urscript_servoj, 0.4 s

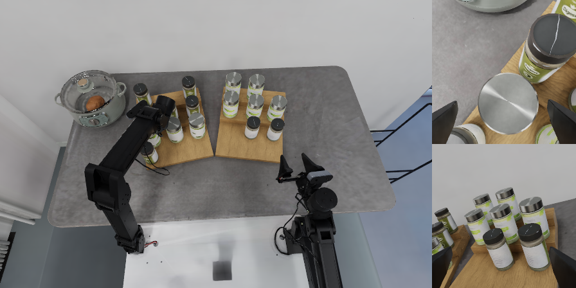R joints -1 1 10 -7 -12 19, 232 -270 211, 98 19 -2, 17 -93 -34, 88. L joints -20 104 90 -57 -35 -62, 414 257 158, 41 45 -79, 74 -68 0, 81. Camera -97 15 976, 46 -3 -89, -6 -100 0
servoj([-0.0103, 0.0191, 0.1719, -0.1233, -0.2087, 0.3368]) # right
rq_move(0) # right
servoj([-0.3404, 1.8065, 1.5705, -0.9924, -0.6180, -1.0756]) # left
rq_move(20) # left

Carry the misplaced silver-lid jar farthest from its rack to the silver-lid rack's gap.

servoj([-0.3125, 1.8583, 1.4995, -0.8488, -0.6092, -1.0392]) # left
rq_move(19) # left
